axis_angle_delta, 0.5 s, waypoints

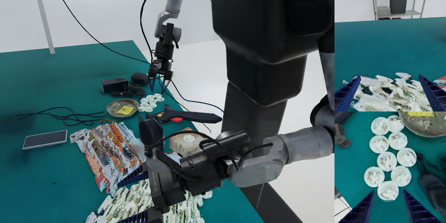R 155 -463 26, 32 38 -87, 76 -64 0, 52. L 442 210 125, 95 -16 -28, -17 -99 1, 103. Camera 465 609 611, -27 -80 -53, -95 32 0

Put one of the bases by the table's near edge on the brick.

right position: -0.1 0.1 -1.4; rotation: -0.41 0.16 -0.90 0.3; gripper: 5.1
